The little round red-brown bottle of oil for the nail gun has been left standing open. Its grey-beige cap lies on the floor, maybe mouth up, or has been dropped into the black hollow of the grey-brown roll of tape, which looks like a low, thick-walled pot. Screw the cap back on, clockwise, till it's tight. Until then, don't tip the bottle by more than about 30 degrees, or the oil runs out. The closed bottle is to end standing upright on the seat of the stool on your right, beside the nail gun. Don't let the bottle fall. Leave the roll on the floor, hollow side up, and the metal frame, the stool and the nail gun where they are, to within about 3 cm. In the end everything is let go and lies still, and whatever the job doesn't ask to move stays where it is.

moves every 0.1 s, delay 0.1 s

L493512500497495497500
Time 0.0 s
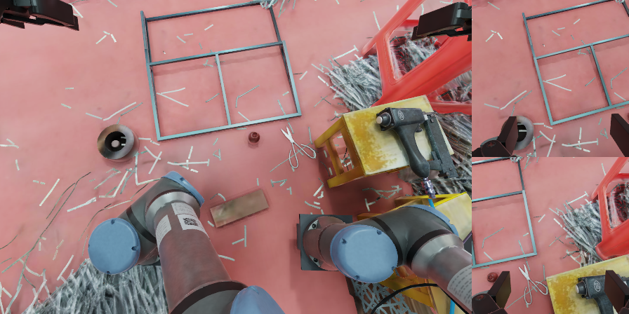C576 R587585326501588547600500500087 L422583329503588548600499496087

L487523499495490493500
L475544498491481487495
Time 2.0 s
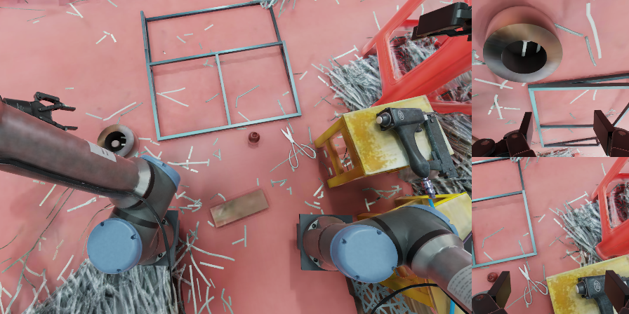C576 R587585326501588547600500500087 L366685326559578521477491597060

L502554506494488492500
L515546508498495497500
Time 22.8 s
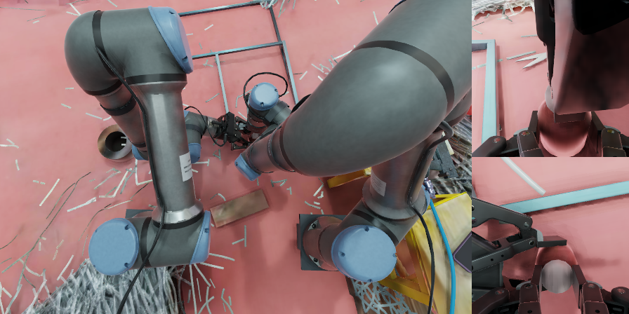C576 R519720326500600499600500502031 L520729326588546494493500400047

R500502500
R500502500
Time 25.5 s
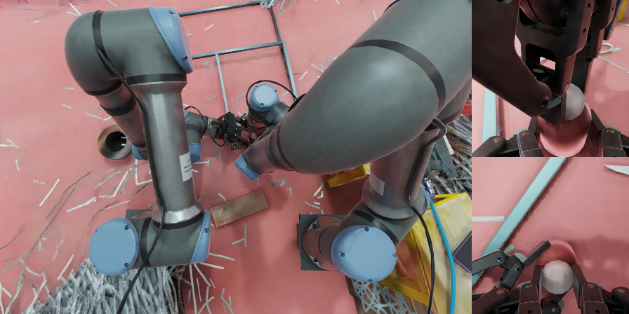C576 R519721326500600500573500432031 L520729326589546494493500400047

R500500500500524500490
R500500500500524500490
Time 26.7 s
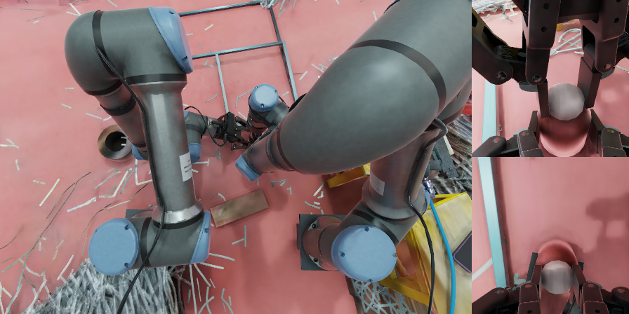C576 R519721326500600500515500401031 L520729326589546494493500400047

hold
L500500500500500500525
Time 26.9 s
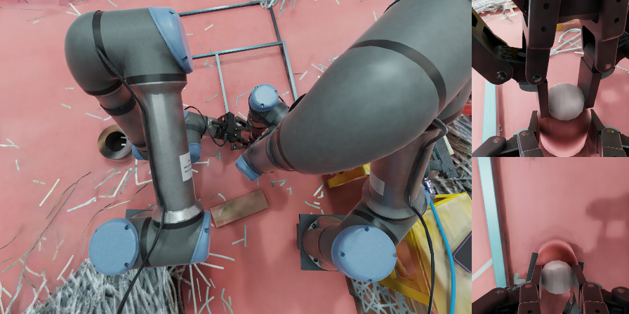C576 R519721326500600500515500401031 L520729326589546494493500400047

L499500500500500500525
L499500500500500500525
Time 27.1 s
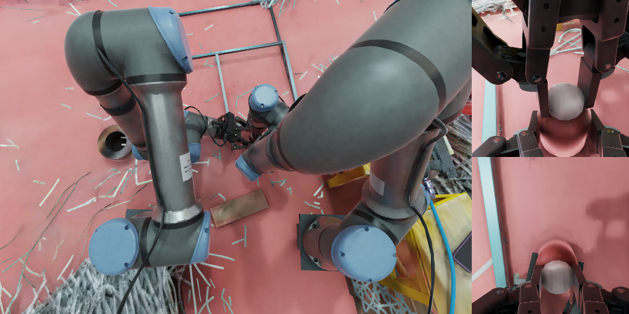C576 R519721326500600500515500401031 L520729326588546494493500400050

L499500500500500500520
L492495501500500500507
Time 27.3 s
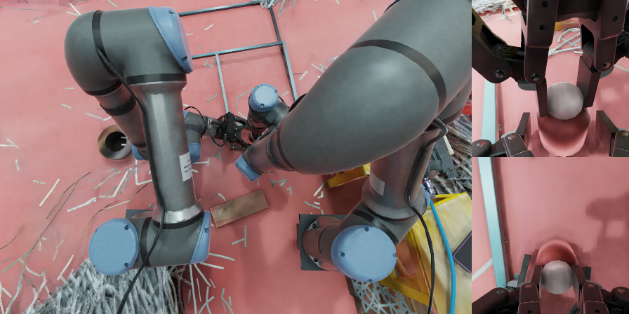C576 R519721326500600500515500401031 L520729326588546494493500400068

L484491502
R500493500 L471484503
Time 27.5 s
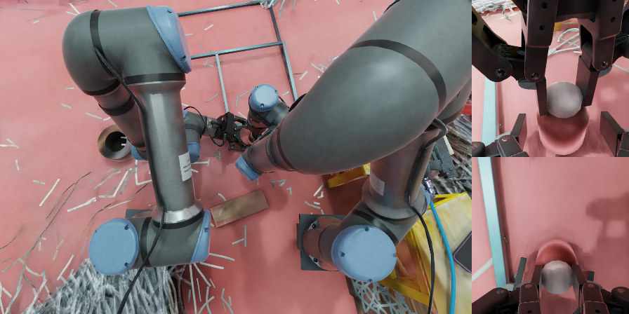C576 R519721326500600500515500401031 L519728326588546494493499400072

R500486500 L464480503
R500467500 L461471503
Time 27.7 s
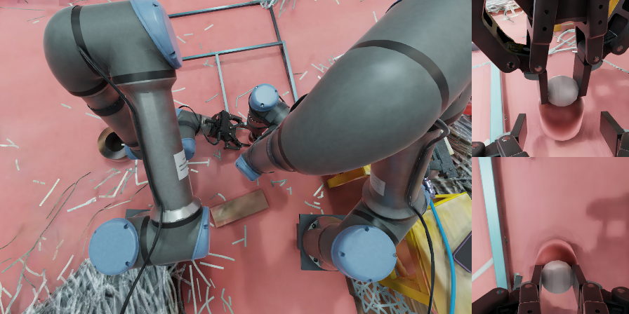C576 R519720326500600500515500401031 L513725326588546494493499400072

R501455500 L464466503
R506443498 L467457503
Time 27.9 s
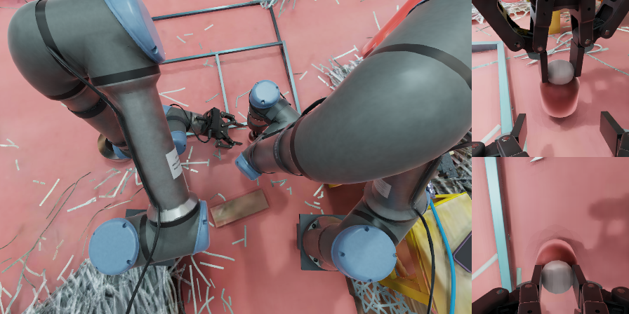C576 R519714326500600499515500401031 L506720326588546494493499400072

R512442495 L469452503
R522440491 L473453502
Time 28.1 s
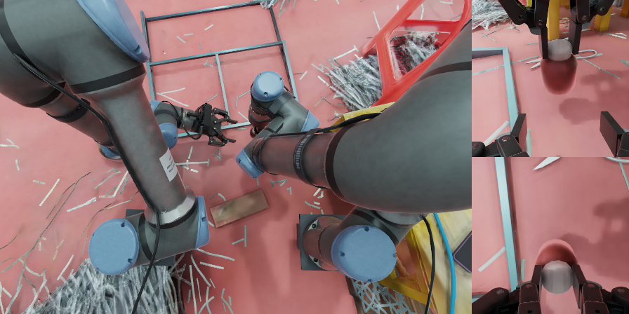C576 R520703326500600500515500401031 L500712327589546494493499400072

R529441489 L476457502
R536441486 L484470502
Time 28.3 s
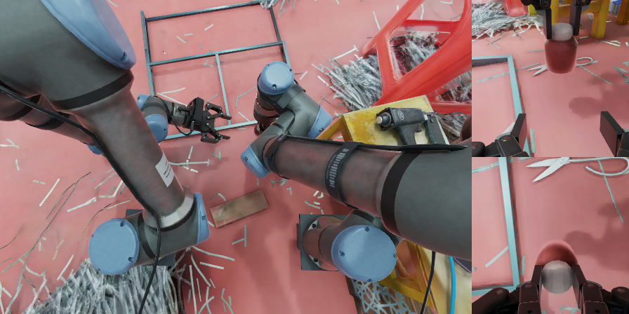C576 R525692324500600500515500401031 L495703327588546494493499400072

R538441486 L489480502
R539440485 L495492501
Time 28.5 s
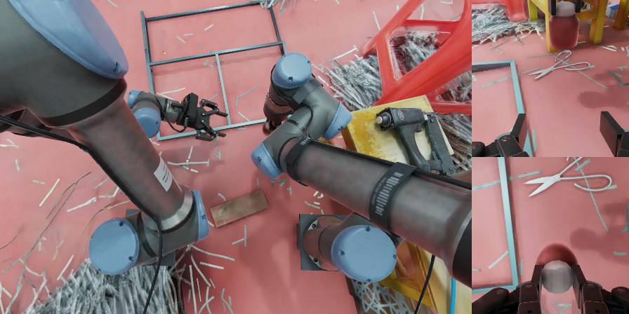C576 R531681321500600500515500401031 L492698327589546494493499400072

R539440485 L497496501
R538439485
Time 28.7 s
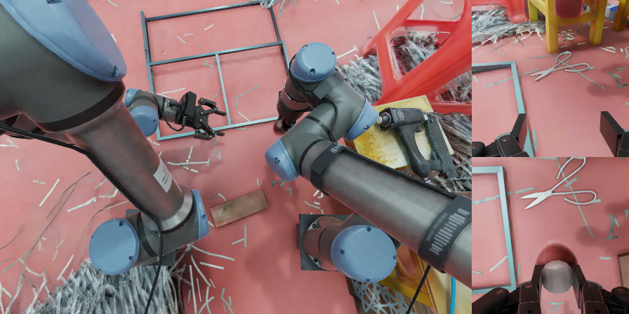C576 R539671319500600499515499401031 L492697327588546494493499400072

R538439486
R540443485
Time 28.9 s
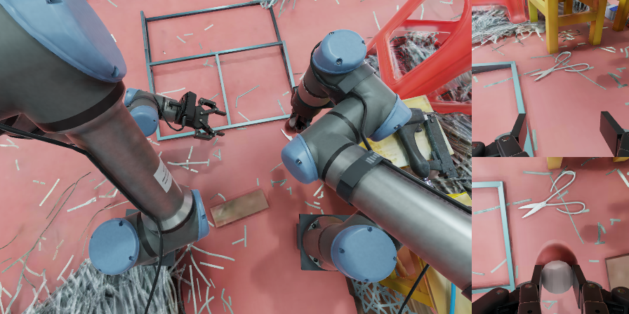C576 R546659316500600499515499401031 L492697327588546494493499400072

R542447484
R546458482
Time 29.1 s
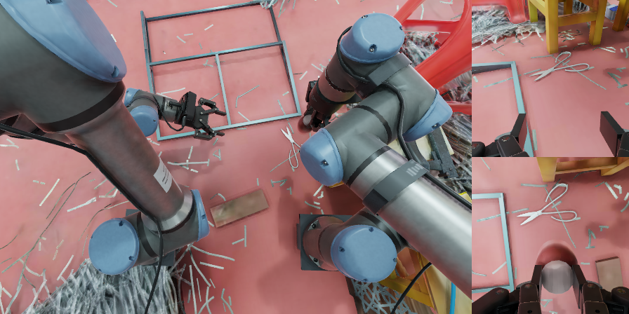C576 R553649313500600499515499401031 L492697328588546494493499400072

R549466481
R555479479
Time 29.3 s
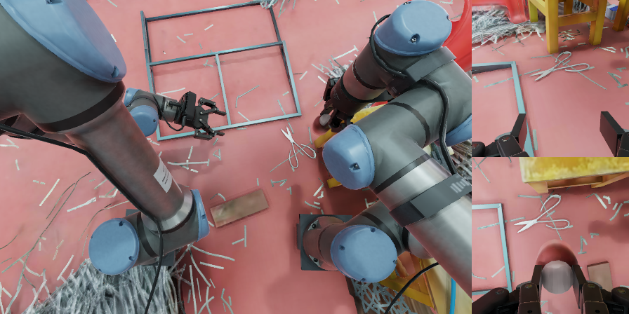C576 R562641310500600499515500401031 L492697328588546494493500400072

R558486478
R563497476
